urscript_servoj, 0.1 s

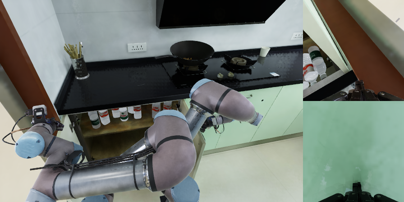R joints 29 -48 85 -39 -64 -194, 396 -371 -168, -7 100 -2, -96 -7 -26, 1. L joints -10 -47 -145 -42 33 83, 396 376 32, 88 17 -44, 8 86 50, 1. Camera -252 13 583, 77 -16 -61, -20 -98 0
servoj([0.5106, -0.8327, 1.4788, -0.6745, -1.1206, -3.3889]) # right
rq_move(253) # right
servoj([-0.1692, -0.8260, -2.5252, -0.7293, 0.5784, 1.4500]) # left
rq_move(253) # left

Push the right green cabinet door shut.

servoj([0.5152, -0.9284, 1.5603, -0.7885, -1.1033, -3.5123]) # right
rq_move(254) # right
servoj([-0.1925, -0.8927, -2.4392, -0.9336, 0.6428, 1.7500]) # left
rq_move(254) # left
